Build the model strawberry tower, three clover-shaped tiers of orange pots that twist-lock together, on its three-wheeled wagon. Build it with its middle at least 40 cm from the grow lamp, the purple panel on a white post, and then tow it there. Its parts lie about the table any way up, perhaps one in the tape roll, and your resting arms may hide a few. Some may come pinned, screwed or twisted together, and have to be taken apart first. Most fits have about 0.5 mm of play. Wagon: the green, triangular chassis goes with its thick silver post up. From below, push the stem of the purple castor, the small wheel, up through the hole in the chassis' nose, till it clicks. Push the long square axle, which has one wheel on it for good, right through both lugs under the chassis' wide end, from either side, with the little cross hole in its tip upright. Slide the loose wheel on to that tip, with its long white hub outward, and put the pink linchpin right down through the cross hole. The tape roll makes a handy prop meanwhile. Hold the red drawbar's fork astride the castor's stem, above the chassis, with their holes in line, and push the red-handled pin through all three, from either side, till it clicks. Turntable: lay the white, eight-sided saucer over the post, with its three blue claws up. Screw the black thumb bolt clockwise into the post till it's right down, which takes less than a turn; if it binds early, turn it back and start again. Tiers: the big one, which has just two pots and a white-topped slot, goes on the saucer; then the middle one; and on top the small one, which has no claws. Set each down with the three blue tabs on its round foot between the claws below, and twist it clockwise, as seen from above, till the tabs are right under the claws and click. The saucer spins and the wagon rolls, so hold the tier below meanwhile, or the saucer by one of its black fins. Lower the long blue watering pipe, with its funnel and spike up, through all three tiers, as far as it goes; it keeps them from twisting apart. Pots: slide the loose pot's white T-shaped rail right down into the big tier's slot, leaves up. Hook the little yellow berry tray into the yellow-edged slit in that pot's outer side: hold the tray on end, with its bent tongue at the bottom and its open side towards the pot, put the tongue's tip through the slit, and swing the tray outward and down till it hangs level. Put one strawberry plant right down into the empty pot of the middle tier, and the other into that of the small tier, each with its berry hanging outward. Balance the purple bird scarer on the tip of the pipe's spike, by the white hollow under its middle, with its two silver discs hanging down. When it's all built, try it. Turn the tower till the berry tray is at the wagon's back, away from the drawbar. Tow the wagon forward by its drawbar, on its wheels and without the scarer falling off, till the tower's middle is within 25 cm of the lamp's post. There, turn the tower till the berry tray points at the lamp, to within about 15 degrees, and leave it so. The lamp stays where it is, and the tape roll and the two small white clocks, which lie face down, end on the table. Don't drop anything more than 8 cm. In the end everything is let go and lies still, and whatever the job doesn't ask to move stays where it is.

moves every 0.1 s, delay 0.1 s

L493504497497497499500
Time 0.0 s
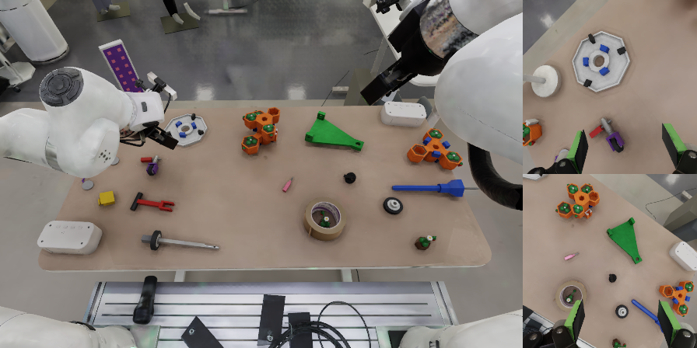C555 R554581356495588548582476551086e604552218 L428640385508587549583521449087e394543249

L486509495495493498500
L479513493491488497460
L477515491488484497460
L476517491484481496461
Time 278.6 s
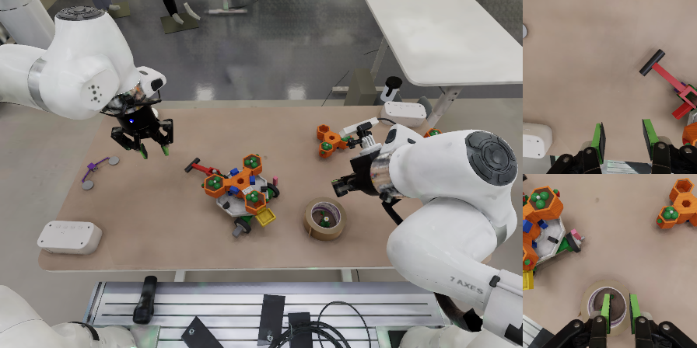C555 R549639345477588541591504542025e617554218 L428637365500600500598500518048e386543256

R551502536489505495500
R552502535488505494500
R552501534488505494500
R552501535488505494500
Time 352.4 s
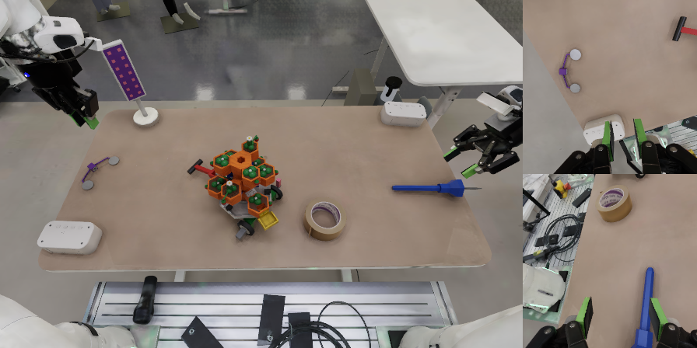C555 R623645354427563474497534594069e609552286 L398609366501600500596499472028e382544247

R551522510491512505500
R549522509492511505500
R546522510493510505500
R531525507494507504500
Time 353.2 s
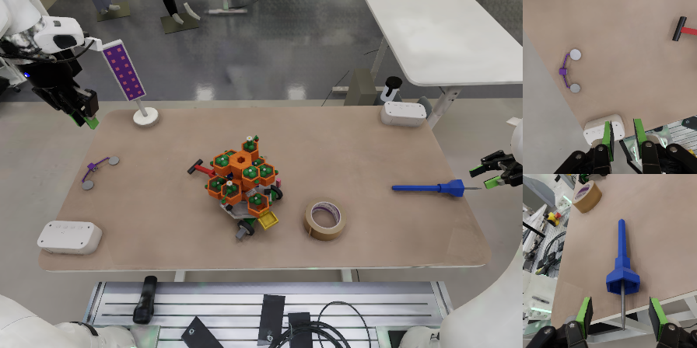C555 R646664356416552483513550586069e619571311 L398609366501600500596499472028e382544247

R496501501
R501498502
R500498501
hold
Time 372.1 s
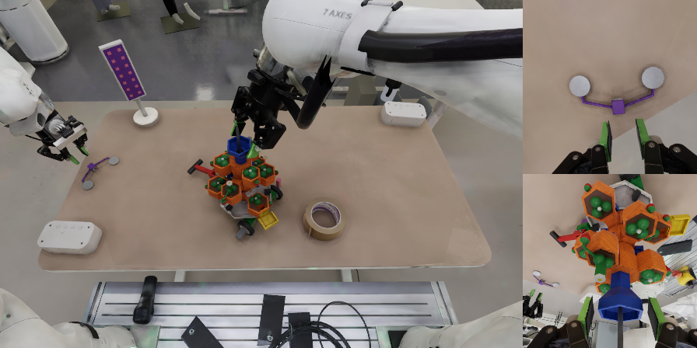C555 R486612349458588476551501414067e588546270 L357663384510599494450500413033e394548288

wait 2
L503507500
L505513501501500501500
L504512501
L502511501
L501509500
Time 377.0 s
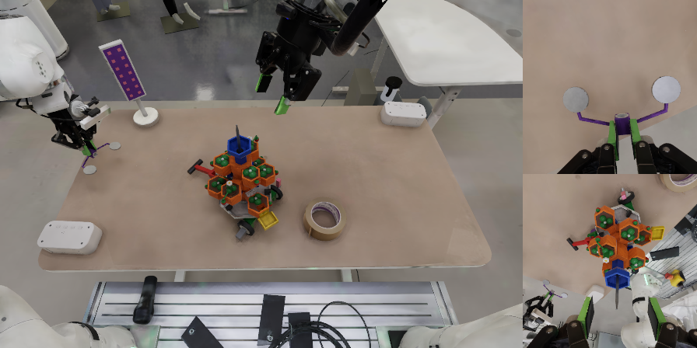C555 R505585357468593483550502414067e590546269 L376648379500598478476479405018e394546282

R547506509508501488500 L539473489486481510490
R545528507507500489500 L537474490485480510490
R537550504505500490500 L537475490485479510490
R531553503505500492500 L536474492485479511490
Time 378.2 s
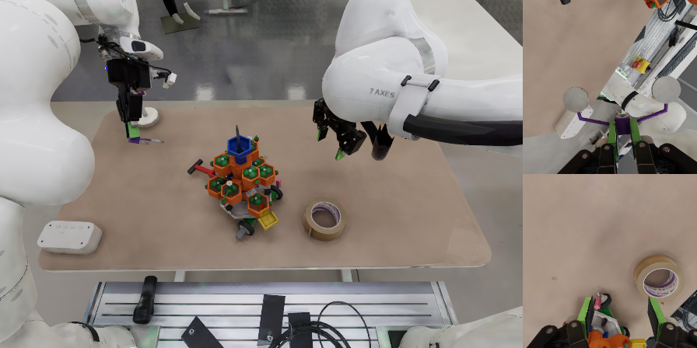C555 R540633361499600499551499414067e596544257 L422618365509563423570441460018e414562307

R505513500 L536475492485478511490
R501504500 L538476492485479511490
R499498501 L538475492485478511490
L538474491485478510490
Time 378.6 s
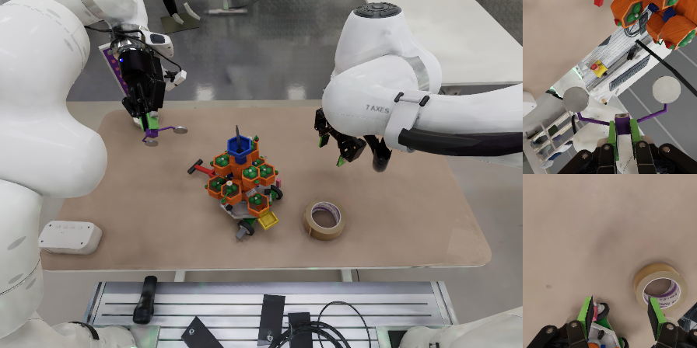C555 R541636361500600500551499414067e595544257 L437608361525548416586449497018e414565310

L539476491485478510490
L541476490486478510490
L541473490486478510490
L541473489486479510490
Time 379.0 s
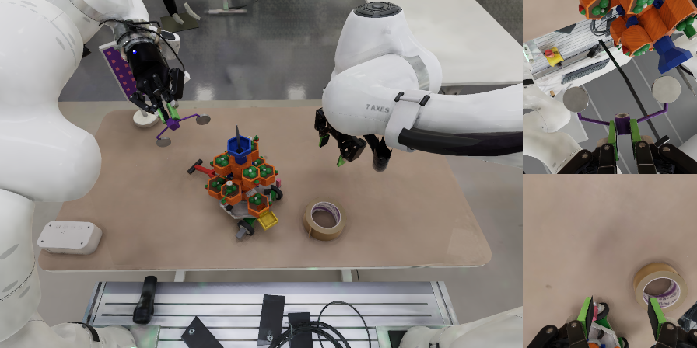C555 R541636361500600499551499414067e595544257 L454598357544536418588465533018e414561305

L543474489486480509490
L544474489487480509490
L544475489488482508490e482477465
L543476489489483508490
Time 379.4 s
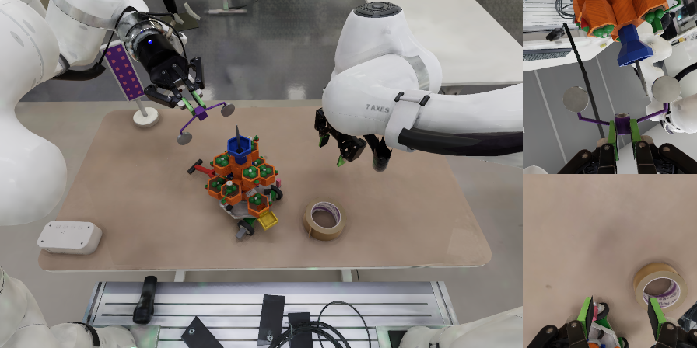C555 R541636361500600499551499414067e595544257 L471587353561528426579485560018e411553293

L538488490491487506490
L533498491493490505490
L519513495495493503490
L508517498497495501490
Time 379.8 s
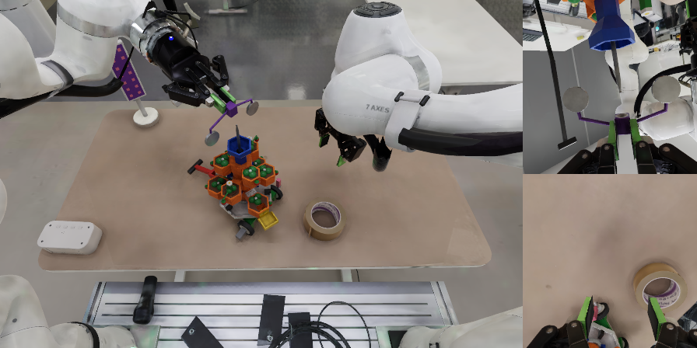C555 R541636361500600499551499414067e595544257 L485585350570526433570497572018e406548285

L499512499
L499504499
hold
hold
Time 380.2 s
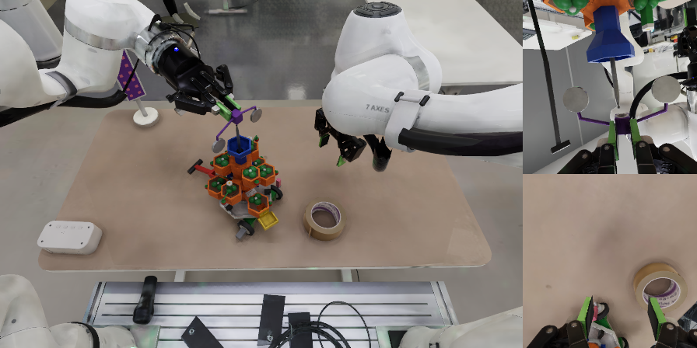C555 R541636361500600499551499414067e595544257 L485588350571525434568498573018e405548284

hold
hold
hold
hold
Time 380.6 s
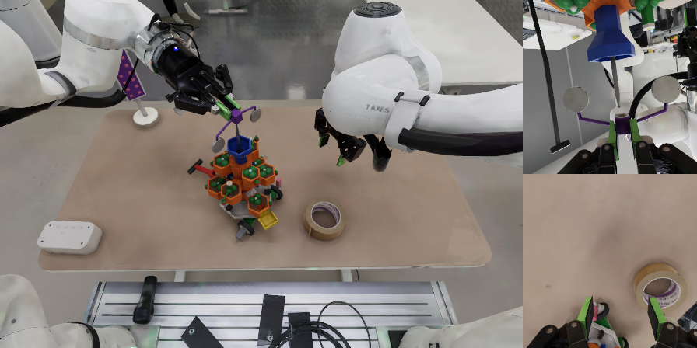C555 R541636361500600499551499414067e595544257 L484588349571525434568498573018e405548284

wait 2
L500503500499500501490
L499506500497500500490
L500506500
L500502501
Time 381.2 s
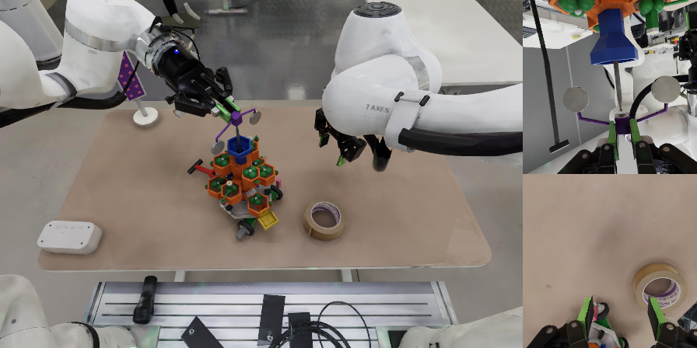C555 R541636361500600499551499414067e595544257 L484590349571524434568501573018e405548284

hold
L500498501
hold
hold
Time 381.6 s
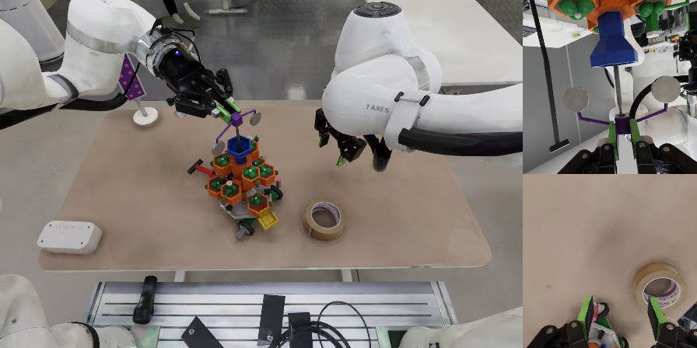C555 R541636361500600499551499414067e595544257 L484590349571524434568501573018e406548284

L500501500
L500502499500500499490
L500504499
L500505500
L500504501
L500502501
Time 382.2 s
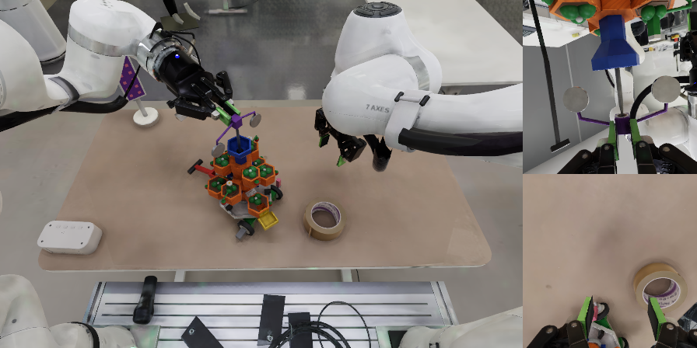C555 R541636361500600499551499414067e595544257 L484591349571523434568500573018e406548284

hold
hold
hold
L500500500501500500516
L500500500501500500516
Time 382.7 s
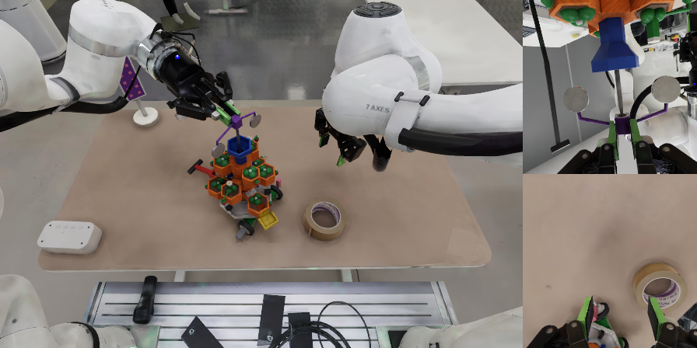C555 R541636361500600499551499414067e595544257 L484591349571523434568500573018e406548284

L500500500500500500516
L500501499500501500509
hold
hold
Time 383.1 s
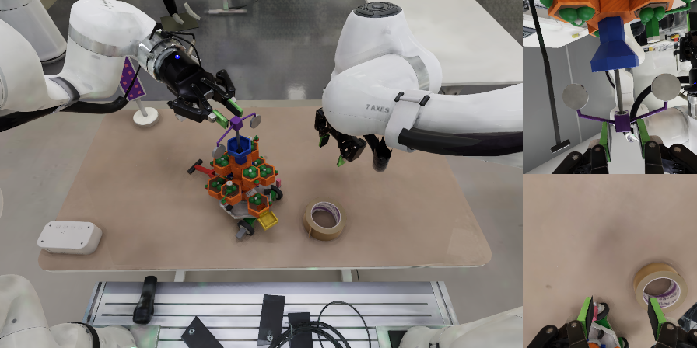C555 R541636361500600499551499414067e595544257 L484591349571523434568499573034e406548285

hold
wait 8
L495498505
L490497510
L491497509
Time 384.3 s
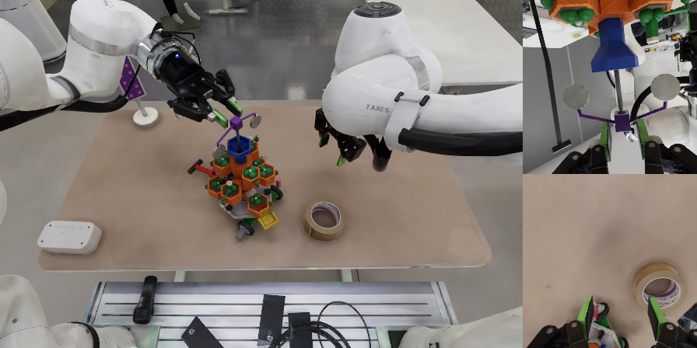C555 R541636361500600499551499414067e595544257 L482591351571524434569499573034e407548285

L493497506
L495497505
L492496507
L493497507
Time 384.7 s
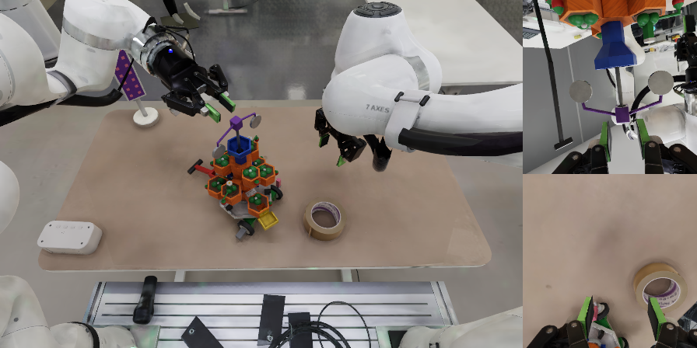C555 R541636361500600499551499414067e595544257 L479590353571524433569499573034e407549287

L498498504
L498498504
L496497505
L494497506
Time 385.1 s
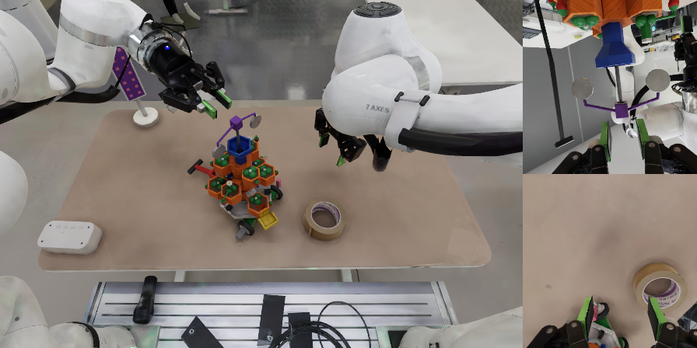C555 R541636361500600499551499414067e595544257 L478589355571524433569499573034e408550289

L496498504
L499498502
hold
hold
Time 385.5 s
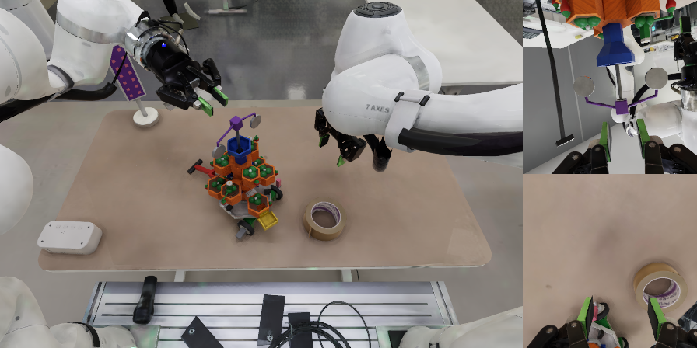C555 R541636361500600499551499414067e595544257 L477589356571524433569499573034e408551290

hold
hold
L491497509
L482495517
L474512522500497501532
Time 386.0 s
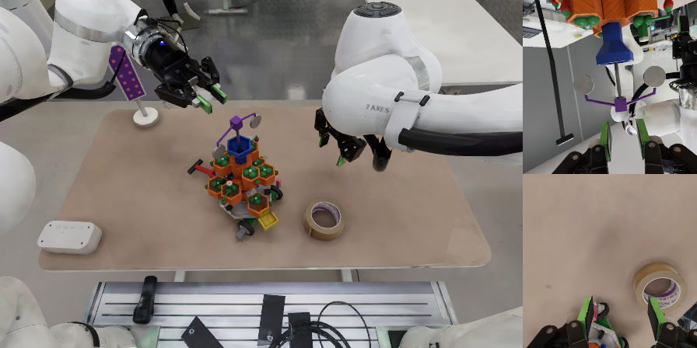C555 R541636361500600499551499414067e595544257 L473588359571523434568499573034e409552292

L475529521500495501532
L483548514500493500529
L489554509501492500520
L494558504501491501512
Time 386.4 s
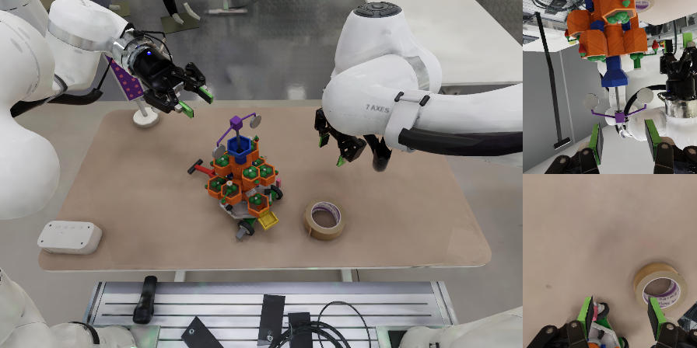C555 R541636361500600499551499414067e595544257 L465605367577524441561500579062e410554297

L494557502501490501500
L497553501501491500500
L501551499501493500500
L511539496500495500500
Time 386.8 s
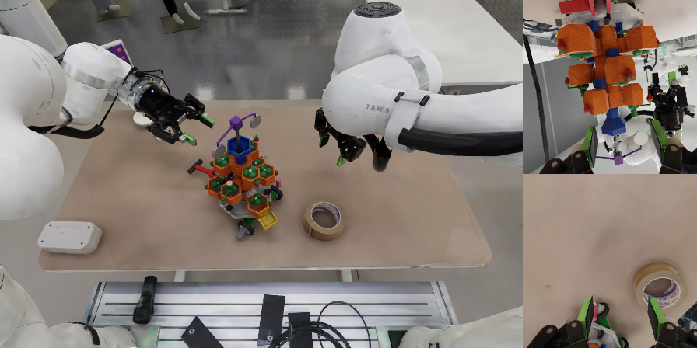C555 R541636361500600499551499414067e595544257 L464627368583525451551500586065e411555297

L517530493500496500500e500499498
L519515491e496495493
L516508491
L508501495
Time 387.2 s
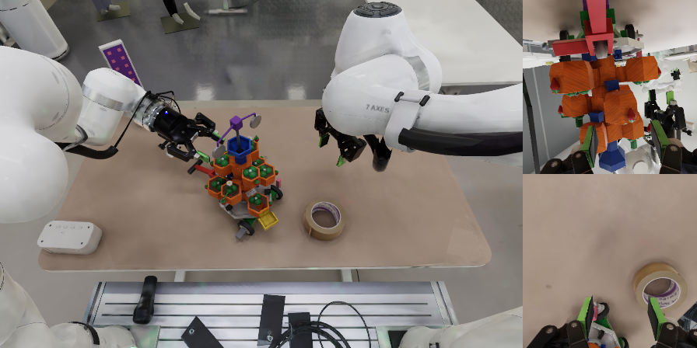C555 R541636361500600499551499414067e595544257 L470635364585525453548500588065e412555297

L504502498
hold
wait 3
L507502496
L512503494
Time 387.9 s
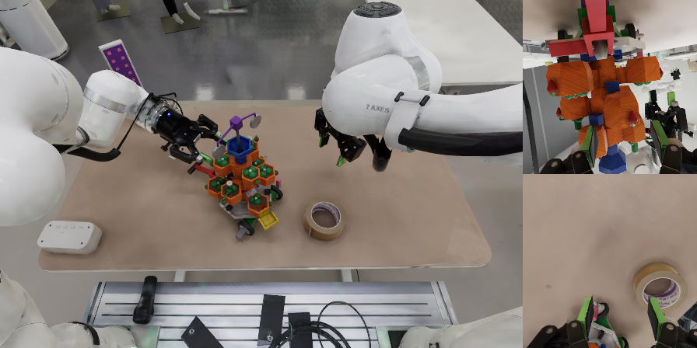C555 R541636361500600499551499414067e595544257 L471636364585525454548500588065e412554296

L514504493
L509503496
L506502497
L507501497
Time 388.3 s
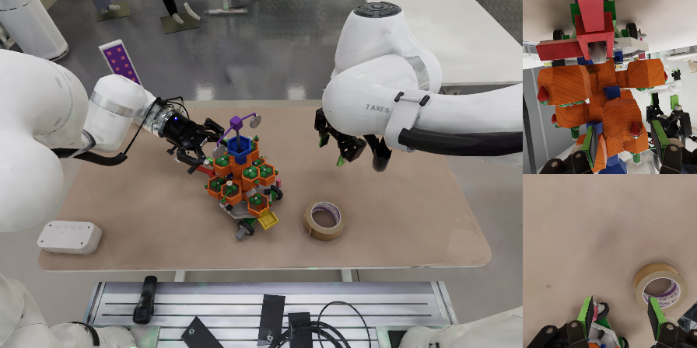C555 R541636361500600499551499414067e595544257 L476637361585525454548500588065e413554295

L508502496
L507502497
L506502497
L505501498
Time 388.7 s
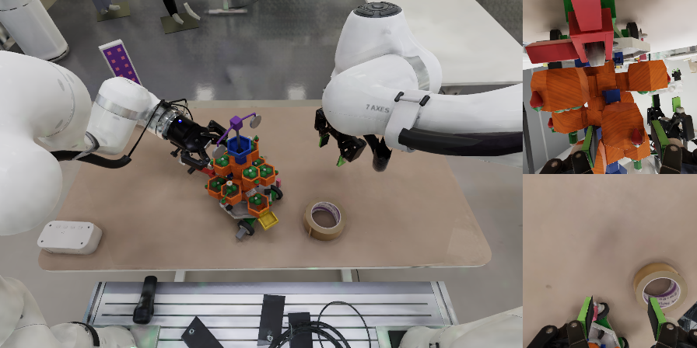C555 R541636361500600499551499414067e595544257 L478638360585525454548500588065e413553294

L503500499
hold
hold
hold
L500500500500499500481
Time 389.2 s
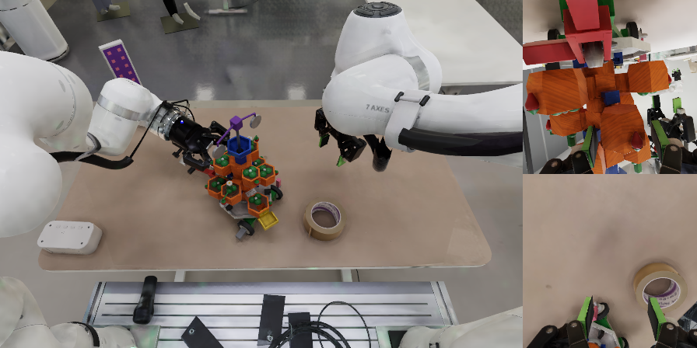C555 R541636361500600499551499414067e595544257 L479638360585525454548500588065e413553294

L500500500500499500481
L500500499500500500484
L500500500500500500493
hold
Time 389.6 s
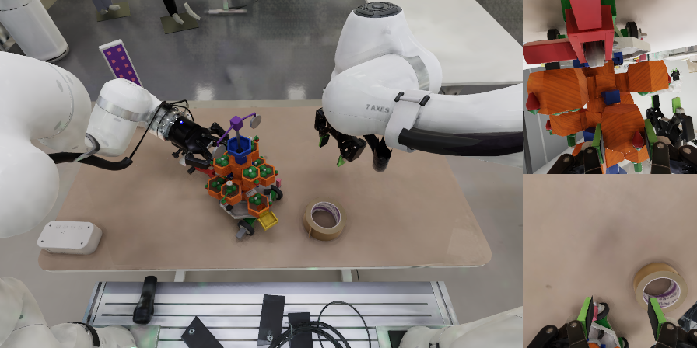C555 R541636361500600499551499414067e595544257 L479638360585525454547500588047e412553293

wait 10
L500500499500499500500
L499500499500497500500
L498500498501494500500
L498500498501493500500
L498500497500492500500
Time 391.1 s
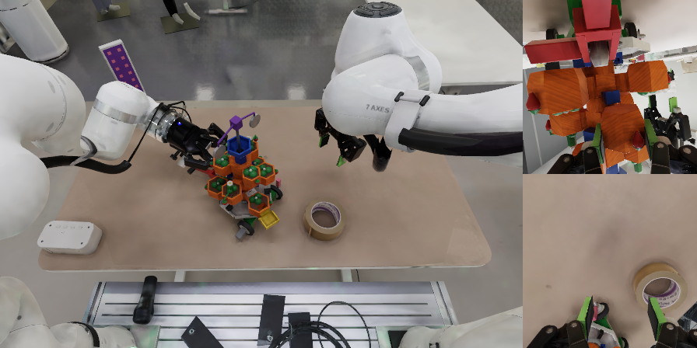C555 R541636361500600499551499414067e595544257 L478638359588525460542500591047e410551290

L498500497500492500500
L497500497500490500500
L497500497500489500500
L498500496500490500500
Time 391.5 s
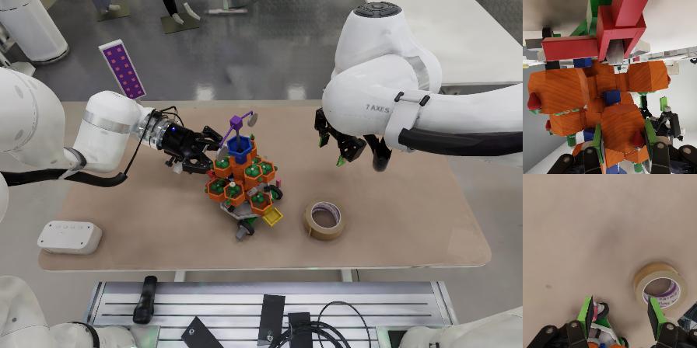C555 R541636361500600499551499414067e595544257 L477638359592525471530500596047e404548284

L498500497501491500500
L498500497500492500500
L498500497500492500500
L499500497500493500500
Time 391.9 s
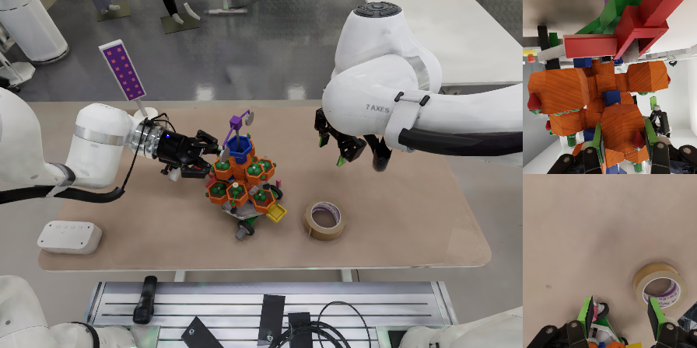C555 R541636361500600499551499414067e595544257 L476638358595525482518500598047e397545278

L499500497500494500500
L499500498500495500500
L500500498501496500500
L500500498501496500500
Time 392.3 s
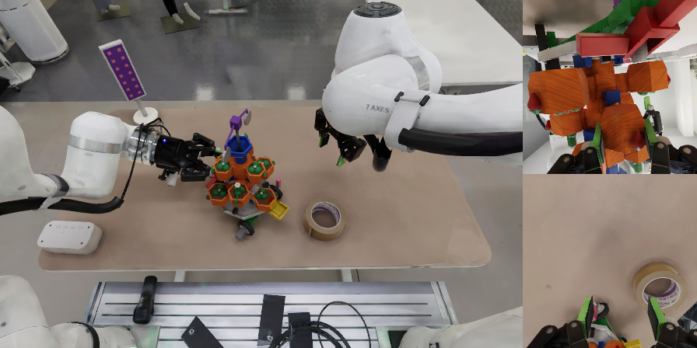C555 R541636361500600499551499414067e595544257 L475638357596525489511500599047e393544274

L500500498500497500500
hold
hold
hold
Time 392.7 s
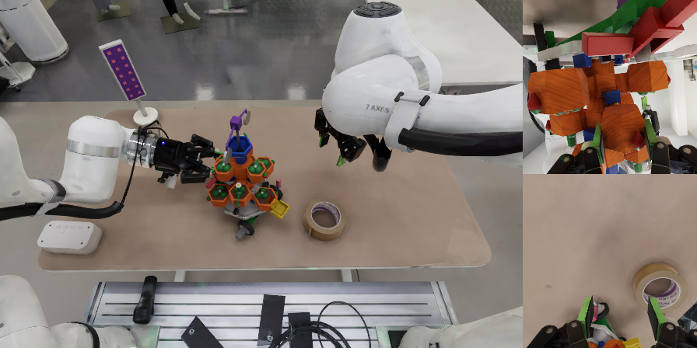C555 R541636361500600499551499414067e595544257 L475638356596525491509500600047e391544273

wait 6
L500500500500500500516
L500500500500500500516
L500499500500500500514
L500499500500500500506
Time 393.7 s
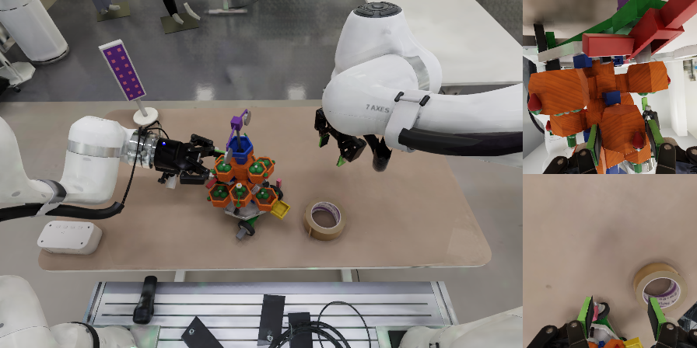C555 R541636361500600499551499414067e595544257 L475638356596525492509500600063e391544272

hold
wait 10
L485496501
L471492502
L462492504503504507500
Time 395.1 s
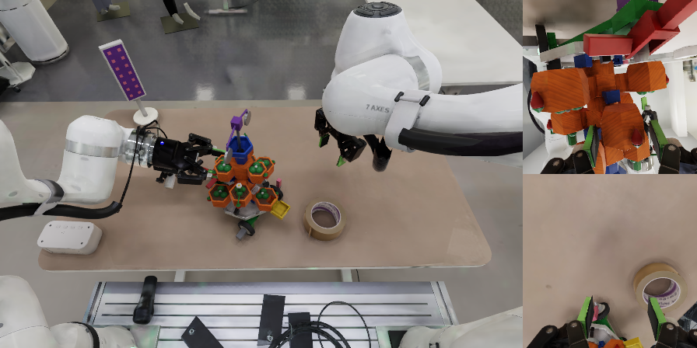C555 R541636361500600499551499414067e595544257 L470637357596526492508500600063e389544271

L466496505505508515500
L476502513507511522469
L481507516508513524469
L486513517508514526471
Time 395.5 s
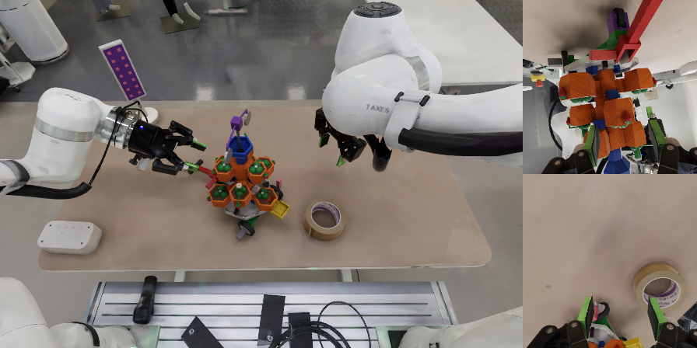C555 R541636361500600499551499414067e595544257 L458637362584552483524493597051e387544269

L489514518508513527480
L490515518508513526490
L491516517508513526500
L493520515507512524500
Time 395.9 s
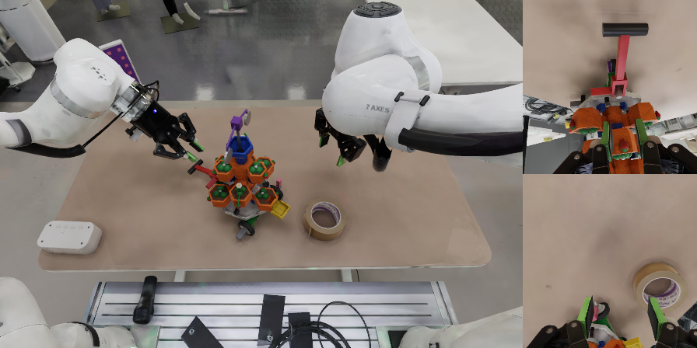C555 R541636361500600499551499414067e595544257 L453643369554581478545494589031e394544274

L497520512507511522500
L499521506506509517500
L500520503505507514500
L502519499502504508500
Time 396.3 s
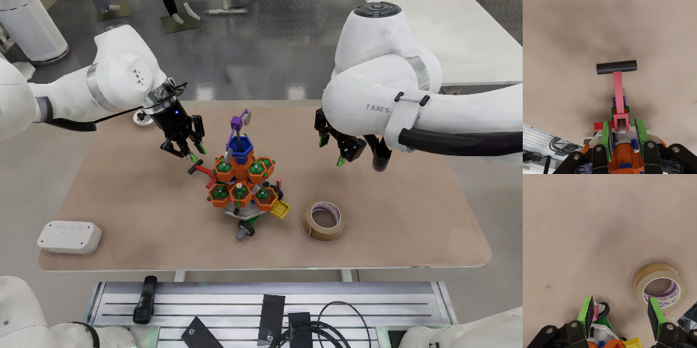C555 R541636361500600499551499414067e595544257 L453651372528594481558499582032e400545278

L503519498501502504500
L502512499
L502504499
hold
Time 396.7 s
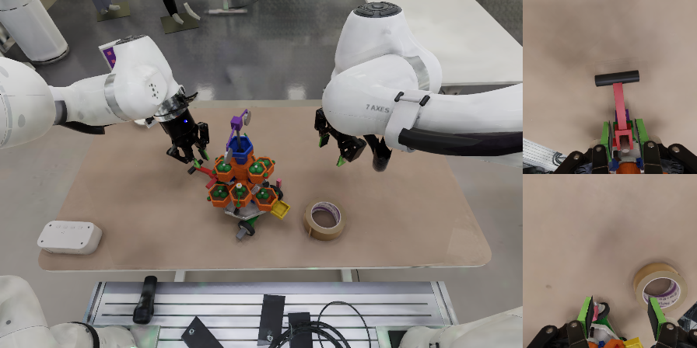C555 R541636361500600499551499414067e595544257 L454656372524595482559500581032e403546279

hold
hold
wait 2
L502508498
L504514496499500500500
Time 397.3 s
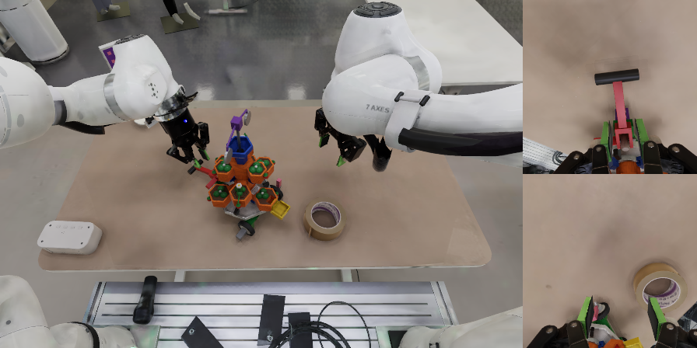C555 R541636361500600499551499414067e595544257 L454656371525595482559500581032e403546279

L504512498
L504508499
L503507499
L503510498
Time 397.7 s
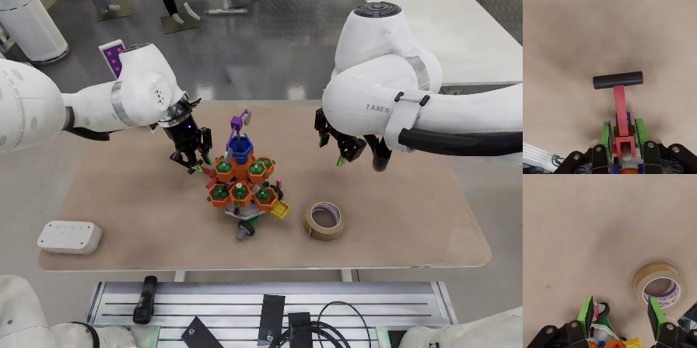C555 R541636361500600499551499414067e595544257 L455661370525595481559501581032e405546280

L503510499
L502504500
L501504500
L501506500
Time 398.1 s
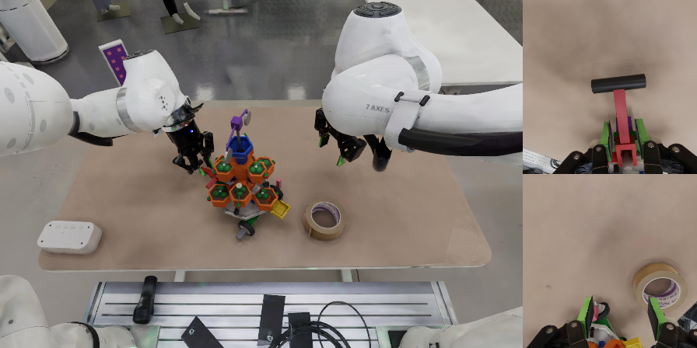C555 R541636361500600499551499414067e595544257 L456663370525595481559501581032e406547281

L502508499
L503506499
L502502500
hold
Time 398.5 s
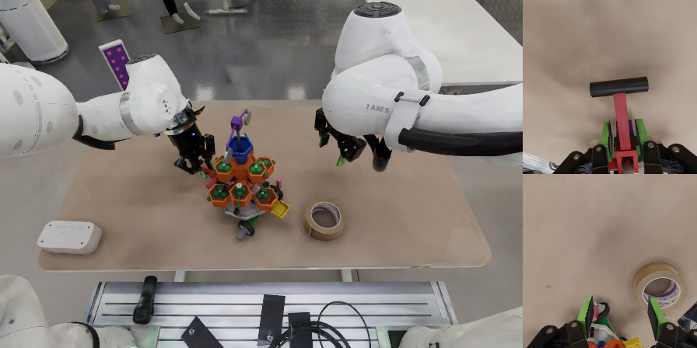C555 R541636361500600499551499414067e595544257 L457666369525595481559501581032e407547281

hold
hold
L500500501500500500468
L500500500500500500468
L500500500500500500471
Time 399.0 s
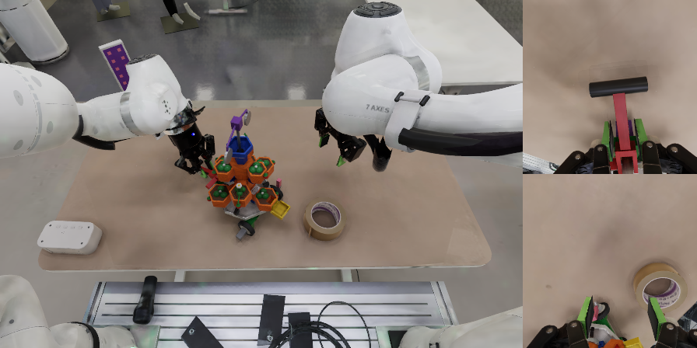C555 R541636361500600499551499414067e595544257 L457666369525595481559501581020e407547281

L500500500500500500480
L500500500500500500488
L500500500500500500488
L500500500500500500488
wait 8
L498500502
L496500503
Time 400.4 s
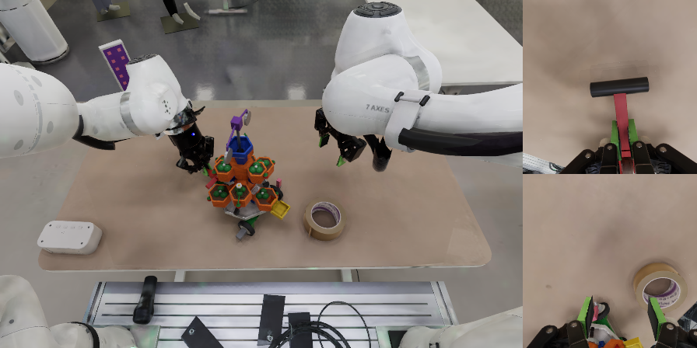C555 R541636361500600499551499414067e595544257 L456666370525595481559501581012e407547281

L492500505500499500490
L491500506
L488500506499497499490
L487500506499496500490
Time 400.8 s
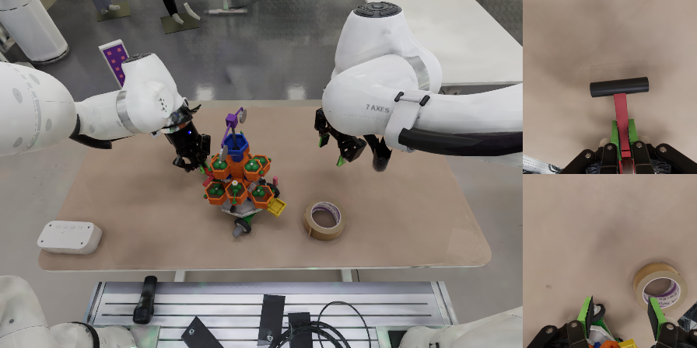C555 R541636361500600499551499414067e595544257 L453666372525595481557501582012e406547282

L485500507500495500490
L484500506500494500490
L482500506500492500490
L481501505500491500490
